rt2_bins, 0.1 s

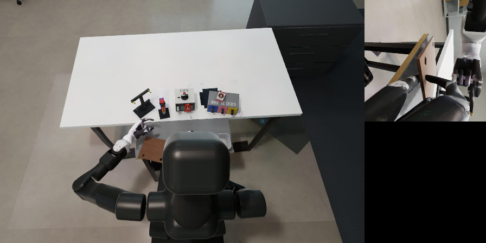R 285 125 58, 33 84 -42, 21 37 90, 4, tips 1 99 165, 0 128 174, -12 94 122, -29 102 125, -45 106 121. L 433 184 151, 3 -99 16, 100 2 -7, 39, tips -3 101 159, -3 163 162, 11 110 106, 31 106 108, 49 108 108. Camera -92 20 1174, 46 0 -89, -2 -100 -1

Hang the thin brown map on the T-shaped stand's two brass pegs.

0 130 120 137 129 134 128 255 128 128 128 128 128 128 128 128 128 128 128 128 128 128 128 128 128 128 128 128 128 152 128 128 128 128 128 128 128 128 128 128 128 128 128 128 128
